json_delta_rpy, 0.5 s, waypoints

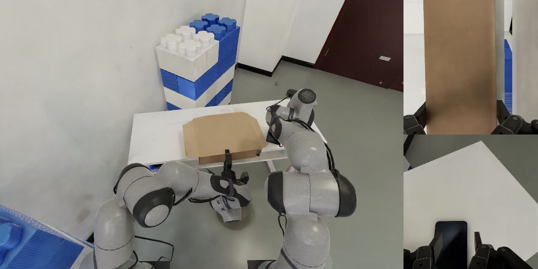R 727 -476 896, 49 -20 -85, -39 -92 0, 49. L 546 -119 793, 100 0 1, 1 2 -100, 88. Camera -54 8 1706, 63 1 -78, -1 -100 -1

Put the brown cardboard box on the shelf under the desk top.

{"right": {"position": {"x": 0.0, "y": 0.0, "z": 0.1}, "rotation": {"roll": 0.0, "pitch": 0.0, "yaw": 0.1}, "grip": 0.56}, "left": {"position": {"x": 12.5, "y": 1.0, "z": 2.8}, "rotation": {"roll": -0.8, "pitch": 0.7, "yaw": -0.3}, "grip": 0.95}}
